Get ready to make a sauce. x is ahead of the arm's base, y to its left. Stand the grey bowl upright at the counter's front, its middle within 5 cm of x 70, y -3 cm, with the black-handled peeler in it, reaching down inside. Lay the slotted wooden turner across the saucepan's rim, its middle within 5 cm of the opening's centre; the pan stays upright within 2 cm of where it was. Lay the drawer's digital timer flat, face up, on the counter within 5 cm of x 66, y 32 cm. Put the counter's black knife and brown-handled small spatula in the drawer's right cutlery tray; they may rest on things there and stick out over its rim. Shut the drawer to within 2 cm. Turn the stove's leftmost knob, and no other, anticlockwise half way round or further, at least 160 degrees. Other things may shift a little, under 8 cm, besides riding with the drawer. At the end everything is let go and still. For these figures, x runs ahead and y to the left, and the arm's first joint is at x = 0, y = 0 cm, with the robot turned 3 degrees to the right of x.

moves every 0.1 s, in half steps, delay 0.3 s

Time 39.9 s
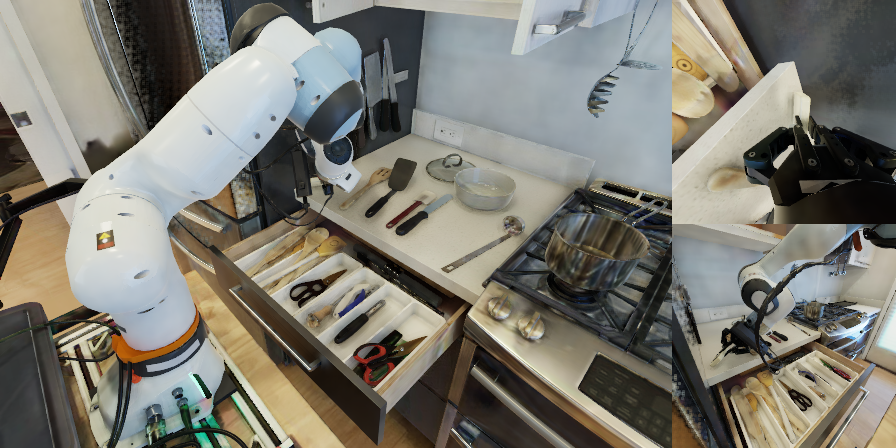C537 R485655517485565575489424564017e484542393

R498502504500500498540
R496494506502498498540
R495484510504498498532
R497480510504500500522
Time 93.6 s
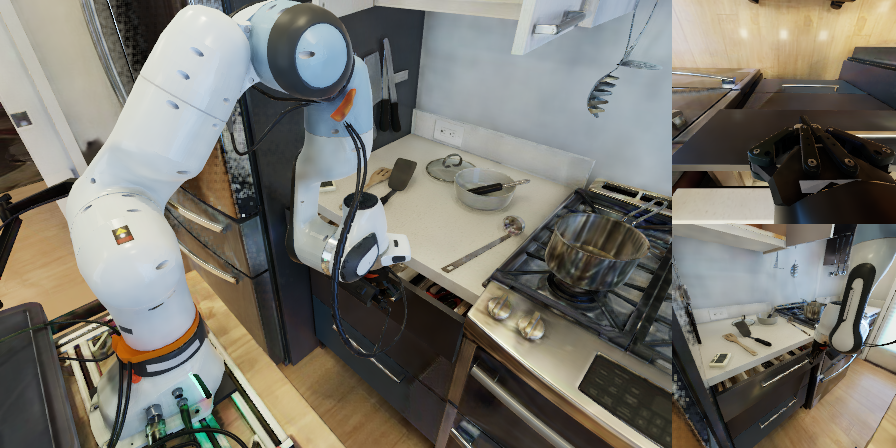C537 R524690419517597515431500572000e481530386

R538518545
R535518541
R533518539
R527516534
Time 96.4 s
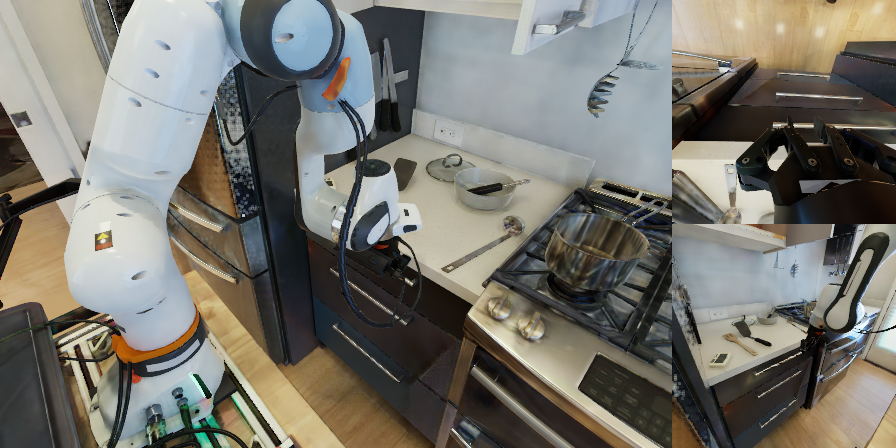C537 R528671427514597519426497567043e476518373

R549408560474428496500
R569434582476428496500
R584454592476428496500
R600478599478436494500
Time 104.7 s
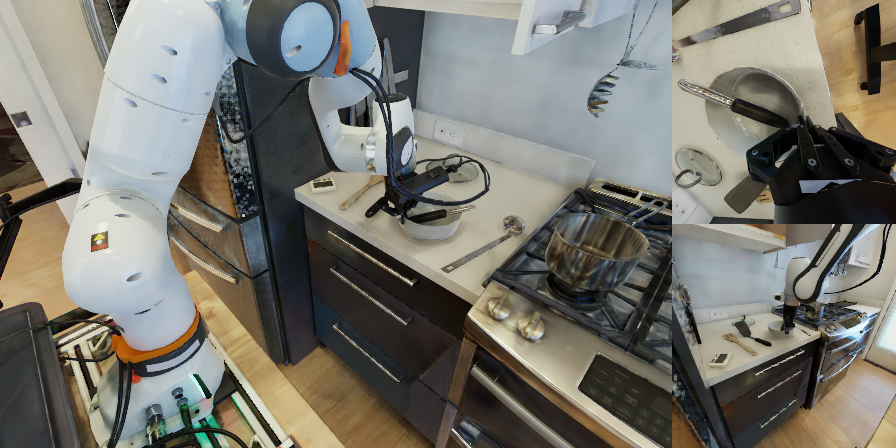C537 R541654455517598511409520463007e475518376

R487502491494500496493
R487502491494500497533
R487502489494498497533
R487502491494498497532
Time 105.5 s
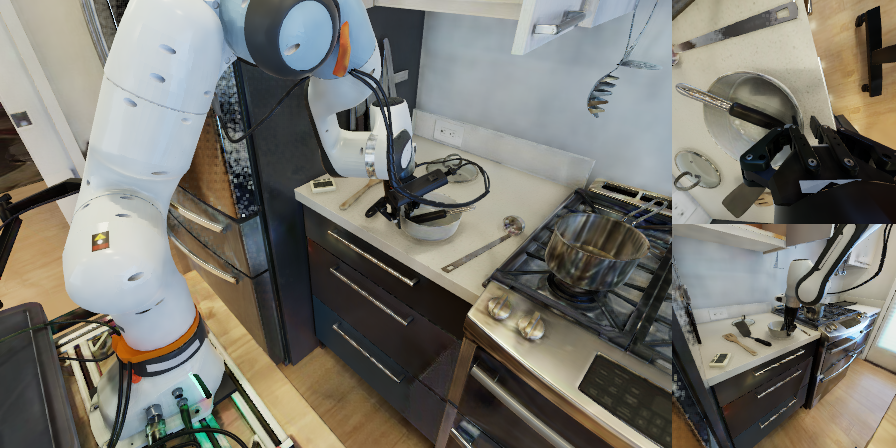C537 R541656453518598510410521463032e475518376

R496490500
R498490498
R498492496
R498494496
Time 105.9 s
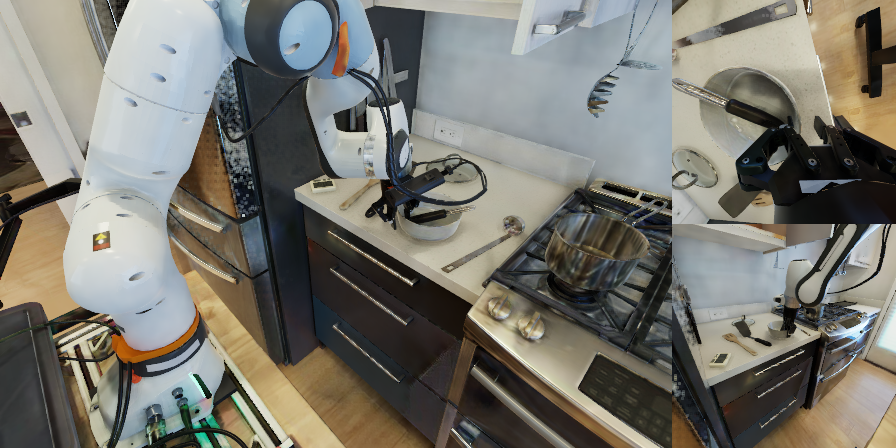C537 R539656454519598510410521462040e475518377

R498498496
hold
hold
hold
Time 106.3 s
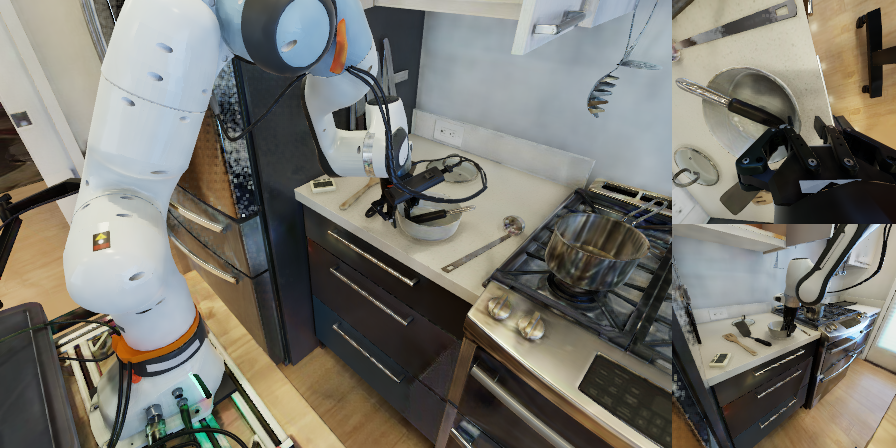C537 R539655454520598510410522462040e474517377

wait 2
R498482498
R492464497
R486434497
R478410494
R469412513505512506500
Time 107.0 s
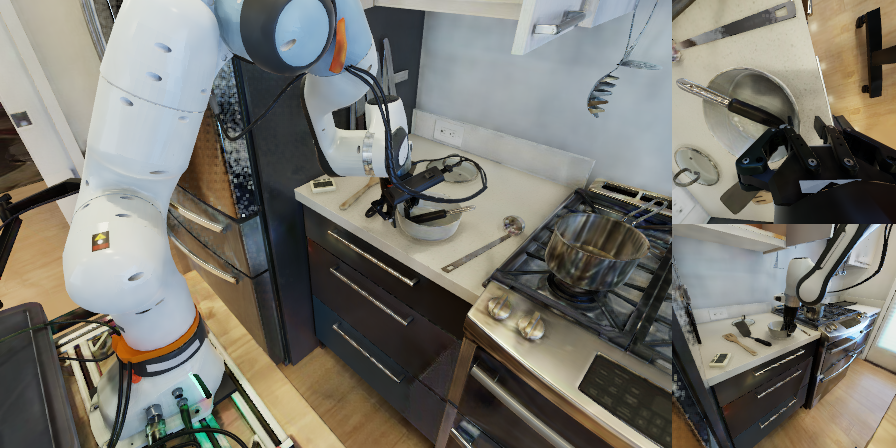C537 R539654454519598510410522462040e474517376

R461424531513524513500
R452456564522540520500
R448482590530554527500
R446508614536562527500
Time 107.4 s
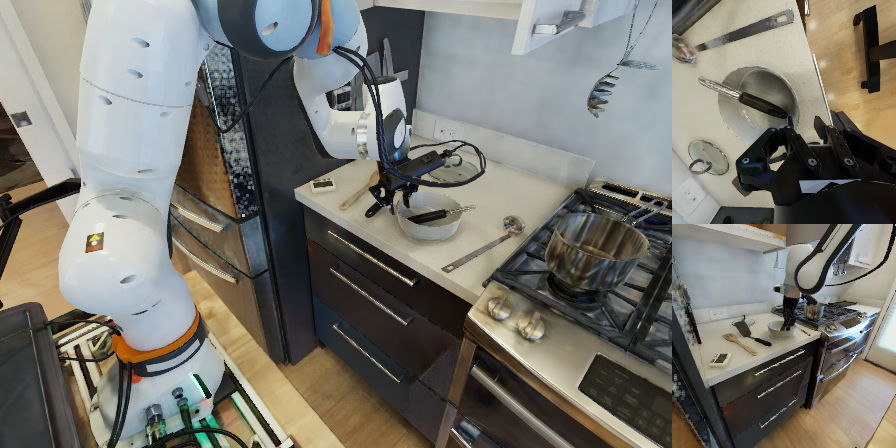C537 R537643455519598511408522466040e469512373

R450520634542566526500
R457536651547566516500
R460550659547568508500
R464560662546568502500
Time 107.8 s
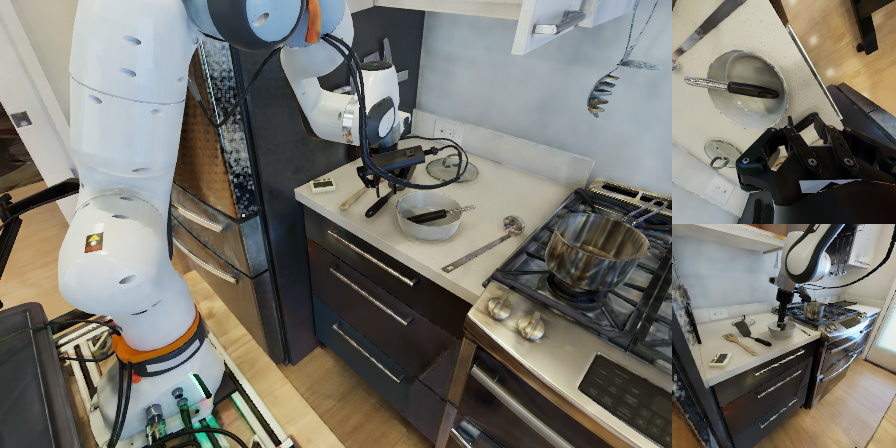C537 R529638466513597520401514494040e466511374

R464564662544566498500
R471558648539558495500
R478550635535550493500
R493540606527538492500
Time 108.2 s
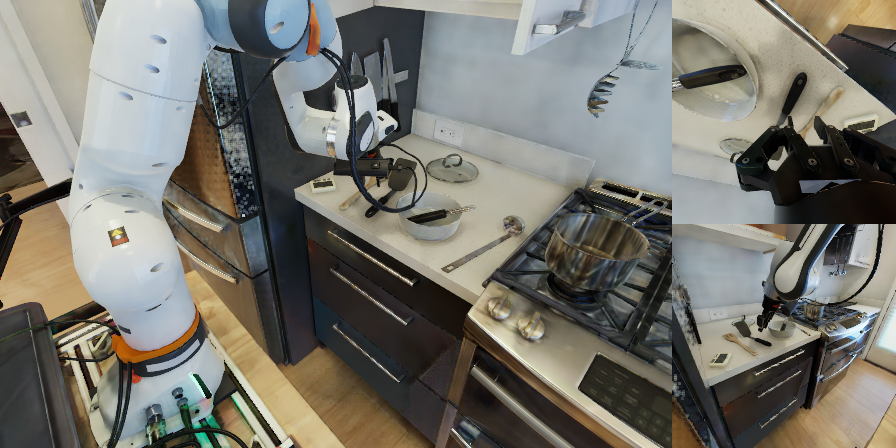C537 R520643487519591537405506531040e465516386

R505530583521528492500
R517520556513516493500
R523512534507508493500
R524508522504502494500
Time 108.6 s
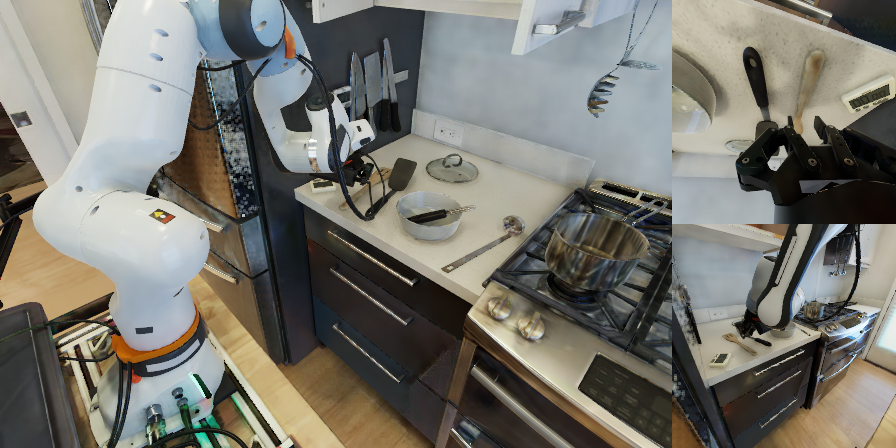C537 R513649503529584545416500555040e454523403

R521506516503500494500
R515508515
R511508515
R509510515
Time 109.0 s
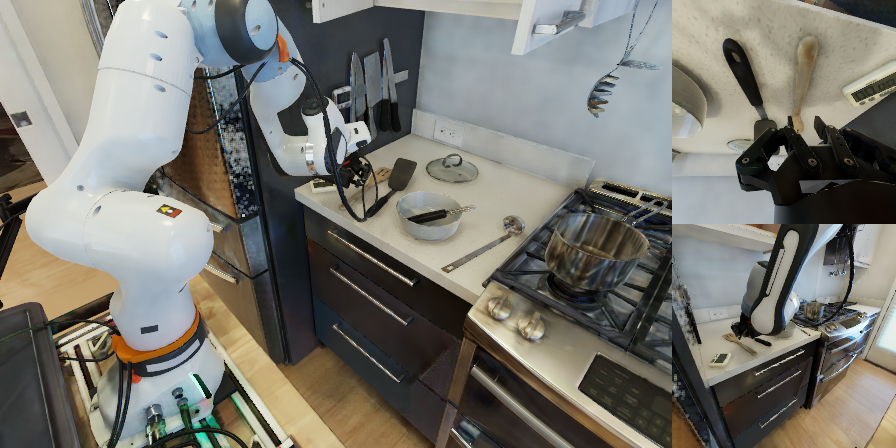C537 R514650507533582546419499559040e451527408

R505510512
R501506508
hold
hold
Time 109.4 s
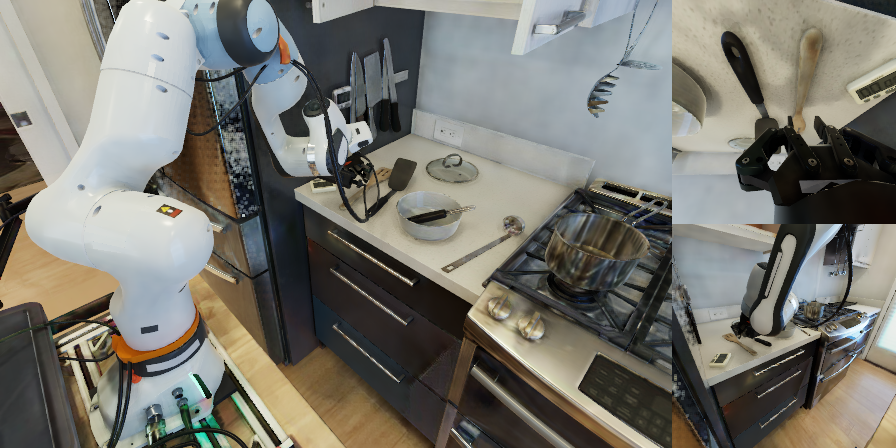C537 R516651508534582547420499560040e451528409

R500496496
R500496496
R498496496
R496496496
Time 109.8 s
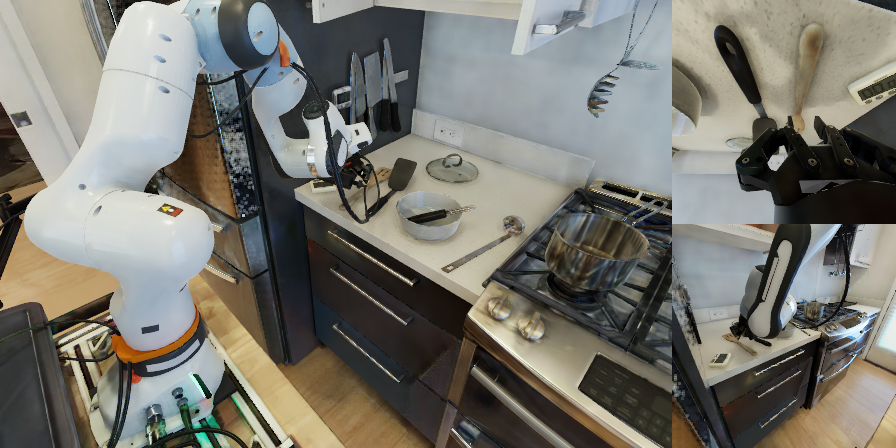C537 R516652510534581547419500559040e451530410

R496496496
R501512506
R507528515
R510550521
R512568525
R510570523
R508562521
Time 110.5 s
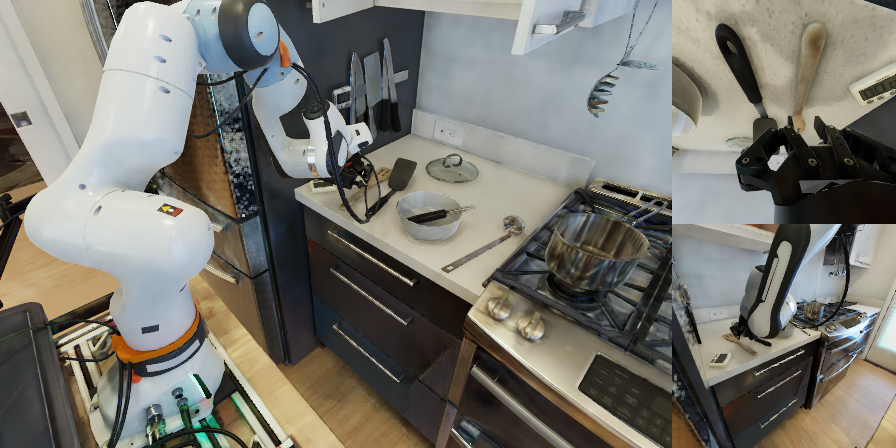C537 R516653510534581547419500559040e451531411

R507548517
R505536514
R503524512
R503514510
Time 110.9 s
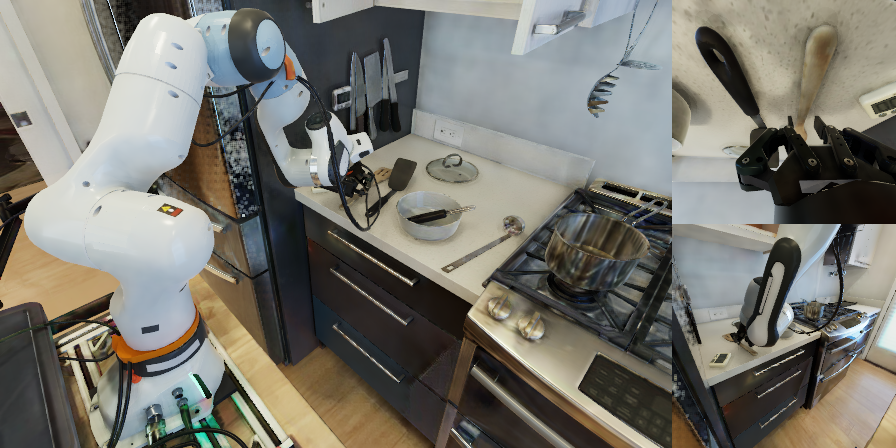C537 R517661511535582546419501559040e452536414

R503510510
R501508508
R501508506502498502460
R501508506502498502460
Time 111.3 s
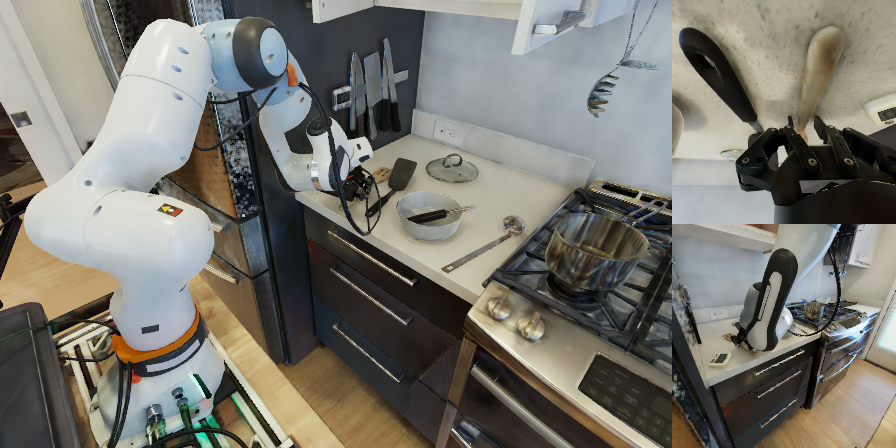C537 R518664512535582546419501559040e452539416

R502508504502500502463
R504506502502500502473
R500508502500498500481
R498508500500498500482
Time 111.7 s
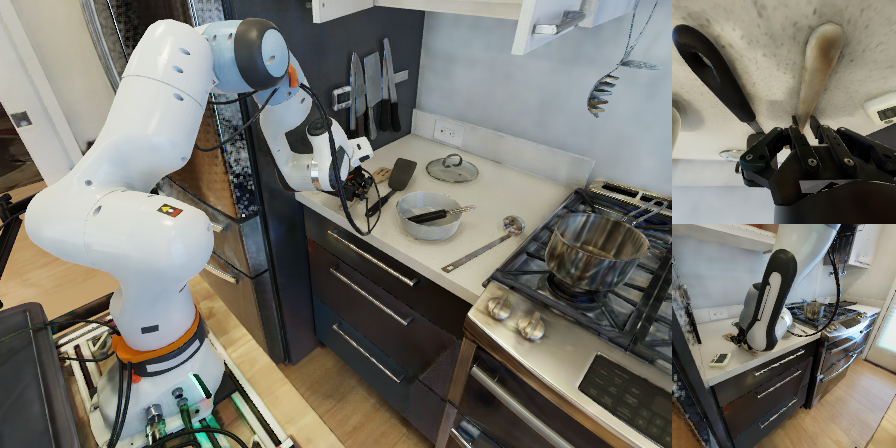C537 R518664512534581547419500559023e453540416

R498508500498498500482
R496508498
R496508498
R496508498
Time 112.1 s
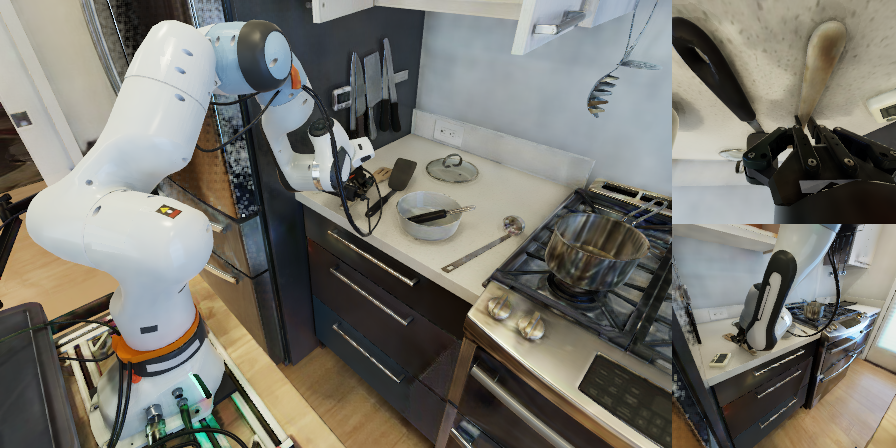C537 R518664513534581548419500559019e454540416

R496508496
R496508496
R496508496
R496508498
R496508498
R496508498
R496508498
R496508498
R496508498
R481504488
R464500479
R442494469
R425490457
R416476445
R417462435496506504490
R426434425496508504490
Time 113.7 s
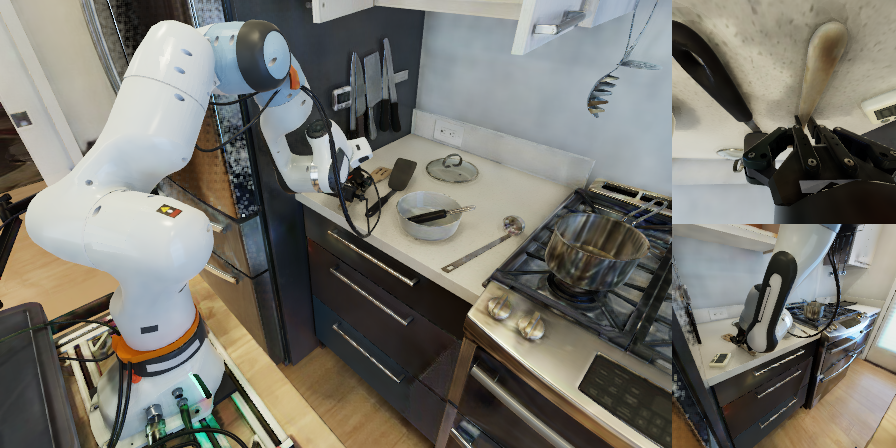C537 R517664513534580549418500557019e453540416

R437404420498508504490
R463380413500504502490
R484366404502502502490
R526366384502494502490
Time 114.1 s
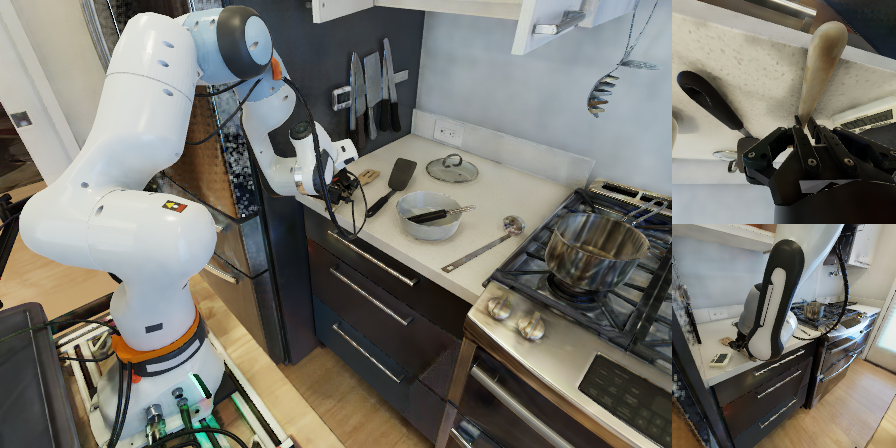C537 R505662508533581548417501555018e446534415

R557372368500484502490
R589374353500478502490
R612372345500476502490
R599394358498478500490e609436287
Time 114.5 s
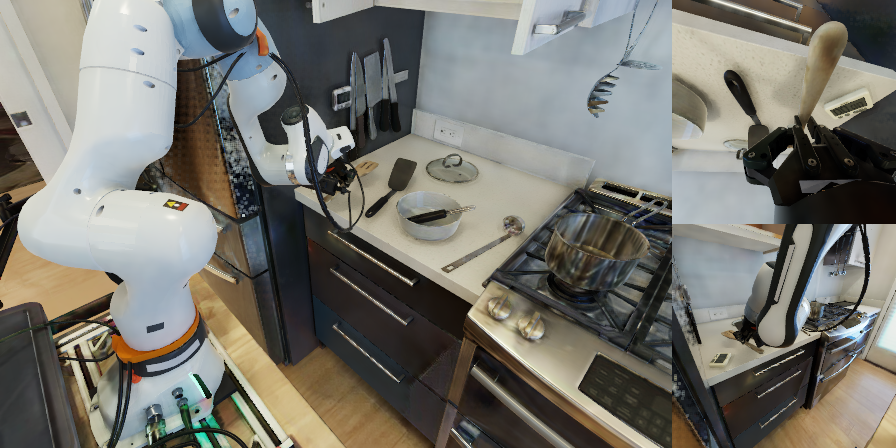C537 R504649499532581549416500554018e445522405

R585404373496480498490e588452297
R565420397496484496490e560464335
R567430397496484496490e557476332
R573428396496488496490e546484333
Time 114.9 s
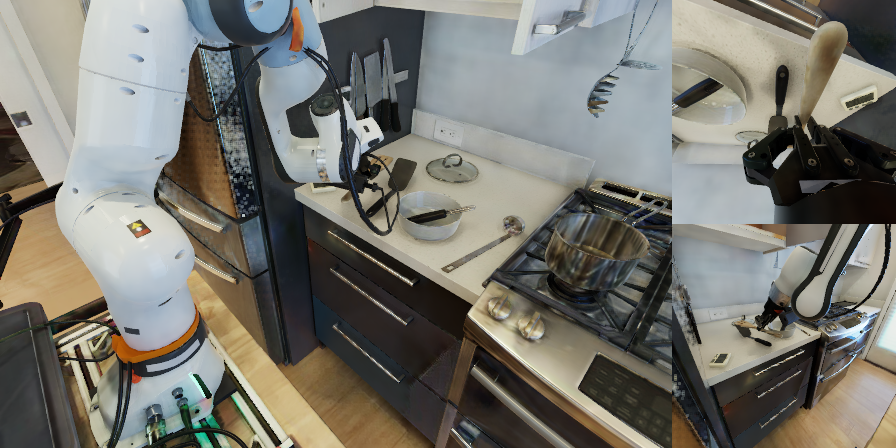C537 R517638484526581553411498546018e462513385

R597432376496492496490e544494317
R615436357496492498490e543510303
R630448339498494498490e542526295
R641456327e536542294
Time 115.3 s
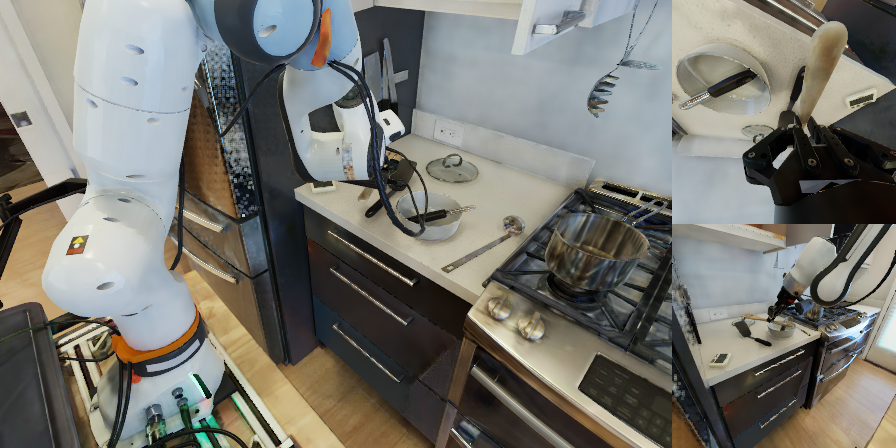C537 R526630474522581554408498540018e471511365

R643464326e531558302
R634472339
R620482364503498506490
R609486381503496508490
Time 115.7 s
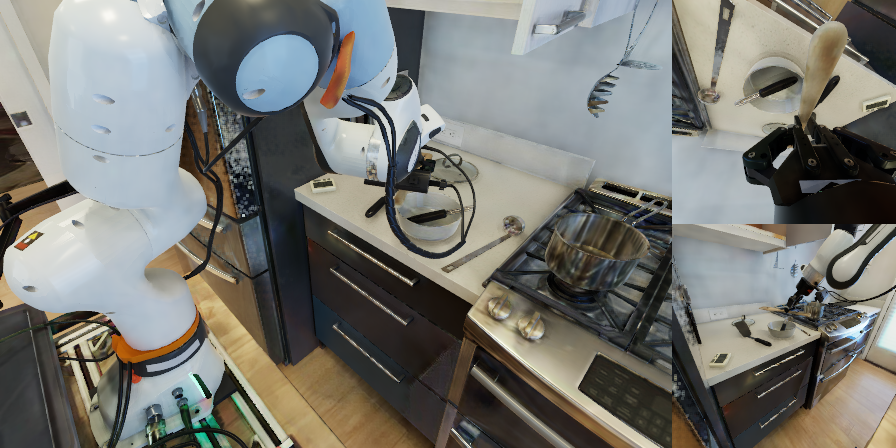C537 R546622452524582553408503539018e476514340

R612490393501496508490
R617494398501496508490
R624500410501496508490
R625506422501496508490
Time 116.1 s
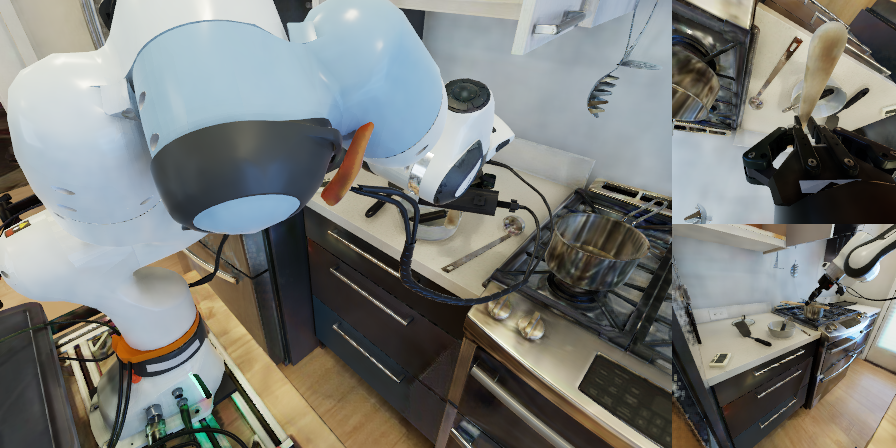C537 R568617426526581553408503539018e478523316

R632512439499496508490e555566509
R637520452499496508490e567566534
R645526468497496508490
R652528481497496506490
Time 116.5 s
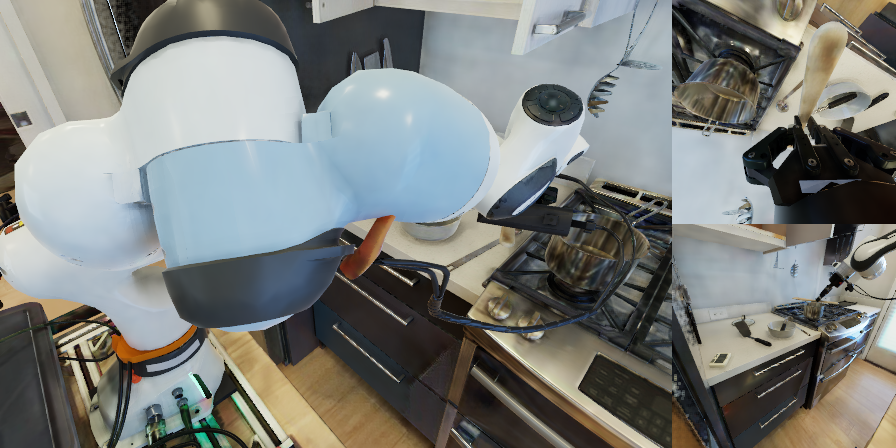C537 R589614408525580554408503539018e482534307

R645528490496496506490
R635528496497498506490
R604526503497498506490
R578522509497496506490
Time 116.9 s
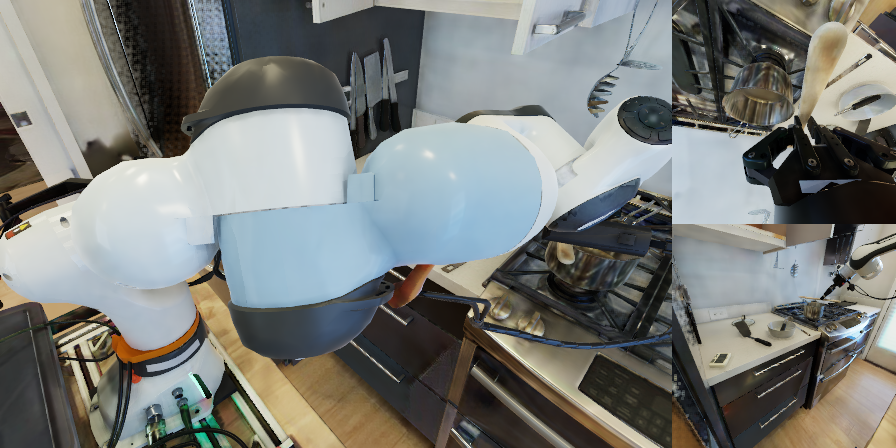C537 R611615398525580555408502539018e490545309

R543516516496496506490
R518512520496496506490
R502508522496496506490
R494506522494496505490
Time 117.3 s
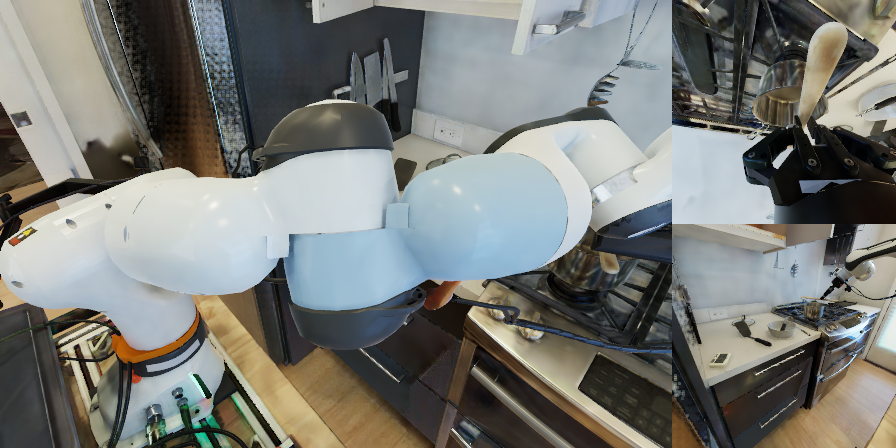C537 R627618395525580555408501539018e498555318

R490508521494496505490
R488508521494496505490
R488508519494498503490
R491502511494498503490
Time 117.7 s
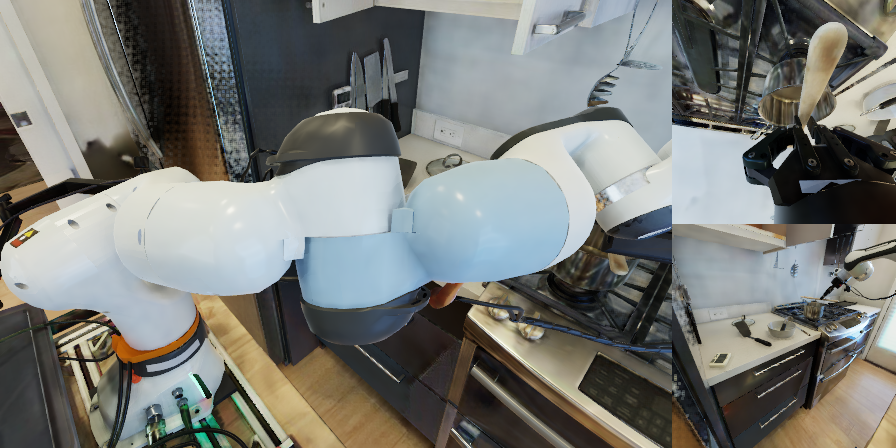C537 R630618395524579556408501539018e500557321

R494498499
R497494492
R497496490
R497500494
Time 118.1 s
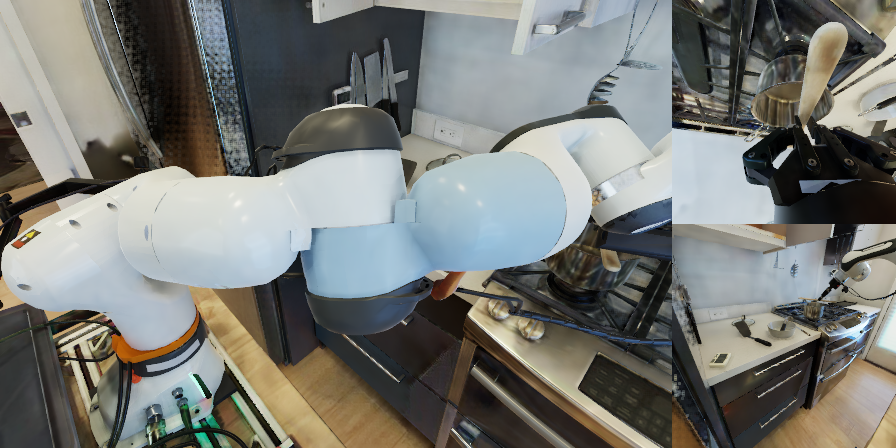C537 R629619398522581555407500537018e501557324

R496504500
R496506502
R496504502
R496502504
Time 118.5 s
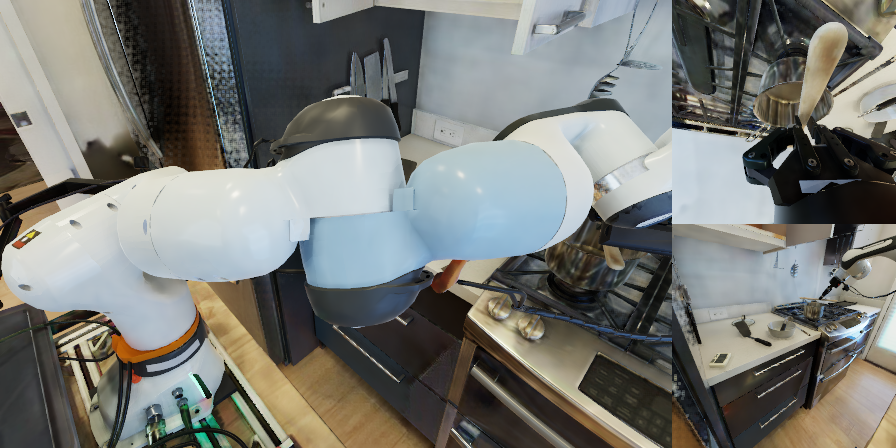C537 R629618397522582553407500537018e501556324

R496502504
R498502504
hold
hold
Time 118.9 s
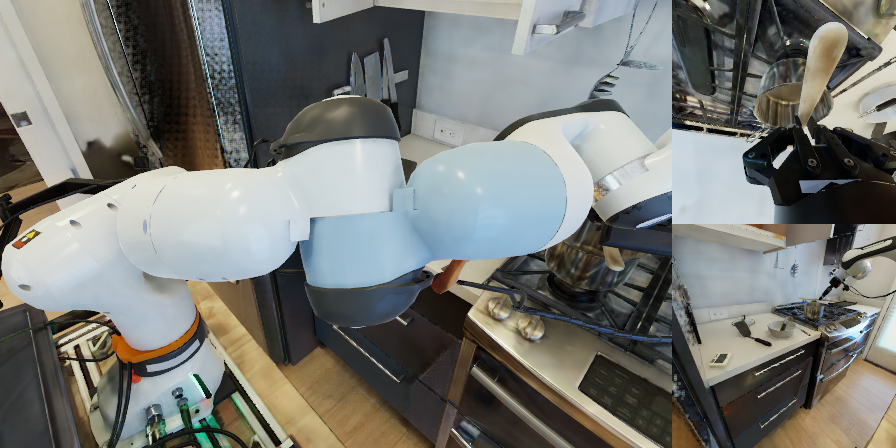C537 R629619397521582553407500537018e501556324

hold
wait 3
R502498504
R502498504
hold
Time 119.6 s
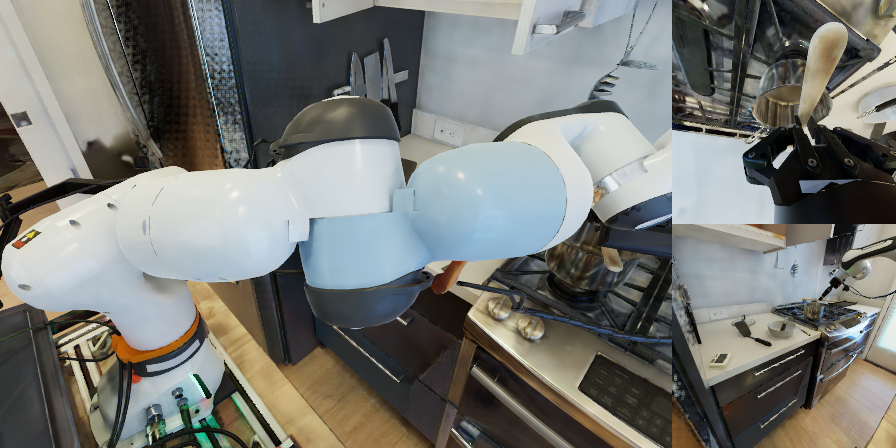C537 R628619397521582553407500537018e501556324

hold
hold
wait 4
R514510505
R525520510
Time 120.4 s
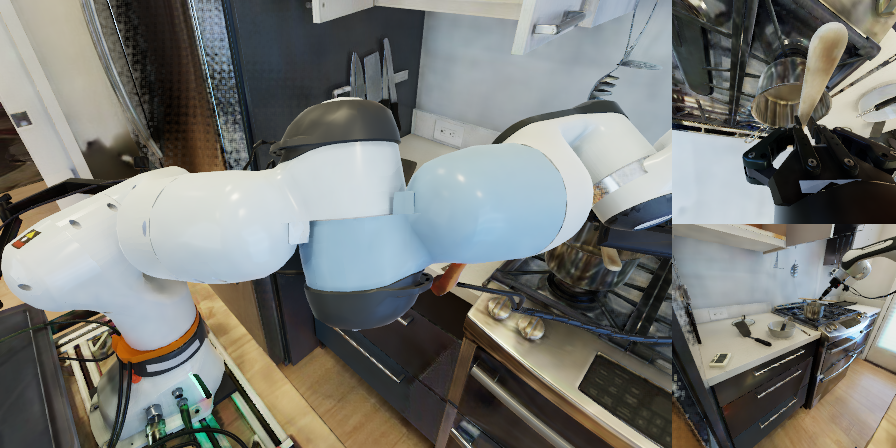C537 R628619397521582554407499537018e501556324

R531532513
R535540515
R529544511
R524542504
R518536498494498496490
R517530493494498496490
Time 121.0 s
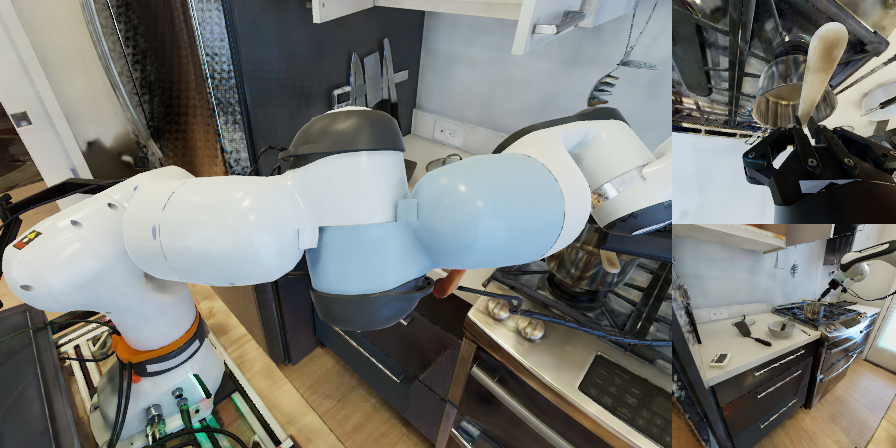C537 R630621399521581555408498538018e502559326

R515522493494498496490
R513514493492498495490
R512510495492496495490
R512508495492496495490
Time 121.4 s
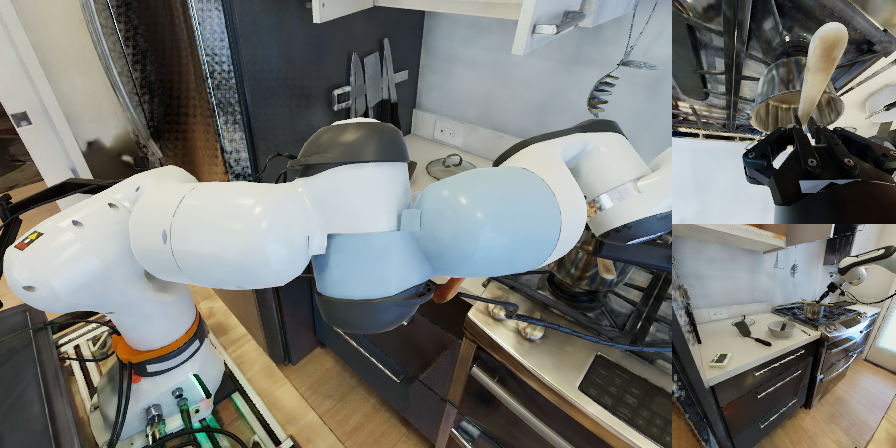C537 R631626400521580556408497539018e504562328

R512508495492496495520
R512508495492496495520
R510508497492498495520
R506508497494498497512
